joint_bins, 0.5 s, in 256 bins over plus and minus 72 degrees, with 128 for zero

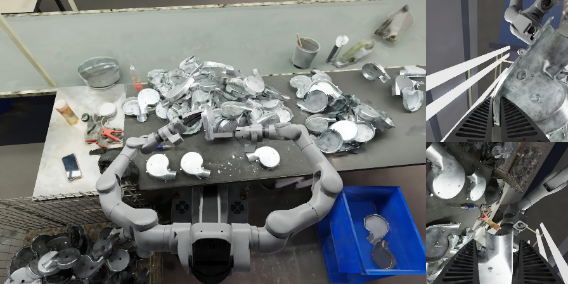R joints -11 -65 -76 -91 -66 53 -34, 517 -12 304, 8 96 -28, -50 28 82, 78. L joints 32 56 71 -72 23 -53 36, 615 58 361, 42 -85 33, -4 -37 -93, 12. Camera -107 13 1402, 47 -1 -88, 2 -100 2

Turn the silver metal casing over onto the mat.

127 131 128 127 130 125 133 171 128 128 128 128 128 128 128 0
